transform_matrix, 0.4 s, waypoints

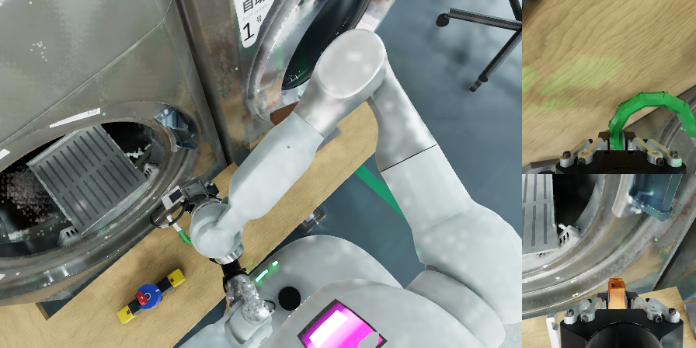R 486 2 381, 56 -7 -82, -16 -99 -2, 24. L 387 24 273, 84 -25 -49, 47 79 39, 18. Camera 203 13 1180, 23 -20 -95, -66 -75 0
right matrix: 0.811 -0.163 0.562 0.486 -0.147 -0.986 -0.074 0.002 0.566 -0.023 -0.824 0.381; gripper: 0.024
left matrix: -0.283 0.470 0.836 0.387 0.558 0.790 -0.255 0.024 -0.780 0.394 -0.486 0.273; gripper: 0.018

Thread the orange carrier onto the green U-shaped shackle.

right matrix: 0.820 -0.158 0.550 0.472 -0.138 -0.987 -0.077 0.004 0.555 -0.013 -0.831 0.366; gripper: 0.007
left matrix: -0.284 0.472 0.835 0.387 0.558 0.789 -0.257 0.023 -0.780 0.392 -0.487 0.273; gripper: 0.001
